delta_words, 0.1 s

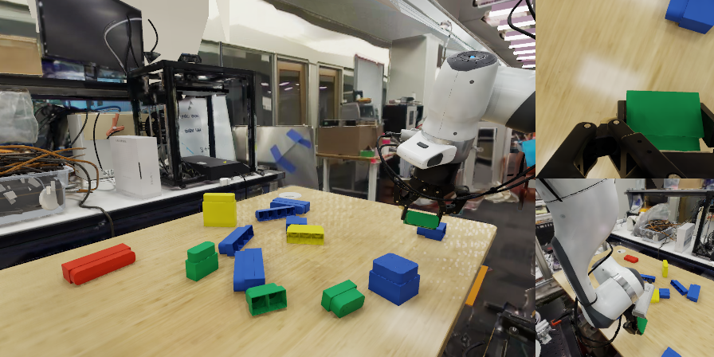R 343 233 628, 4 93 37, 92 11 -37, 64. Camera 324, 0 21 98, 100 1 0

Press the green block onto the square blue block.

R left 14 up 22 near 23 tipnear 10 cw 4 tipleft 7 close 40
